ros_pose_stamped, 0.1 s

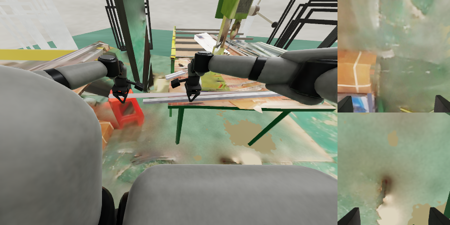R 540 -56 161, 0 0 -100, 100 3 0, 46. L 535 313 156, -1 14 -99, -100 -4 0, 55. Base. Camera 64 62 533, 69 0 -72, 0 -100 0
right_pose: {position: {x: 0.5399, y: -0.0565, z: 0.1610}, orientation: {x: 0.697, y: 0.717, z: 0.001, w: 0.000}}
right_gripper: {position: 0.0458}
left_pose: {position: {x: 0.5350, y: 0.3127, z: 0.1557}, orientation: {x: -0.720, y: 0.691, z: 0.053, w: 0.049}}
left_gripper: {position: 0.0551}
base: {forward: 0.0000, left: 0.0000, turn_left: 0.000}

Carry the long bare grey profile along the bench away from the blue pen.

right_gripper: {position: 0.0465}
left_pose: {position: {x: 0.5349, y: 0.3126, z: 0.1556}, orientation: {x: -0.720, y: 0.690, z: 0.054, w: 0.049}}
left_gripper: {position: 0.0556}
base: {forward: 0.0079, left: 0.0055, turn_left: 0.000}
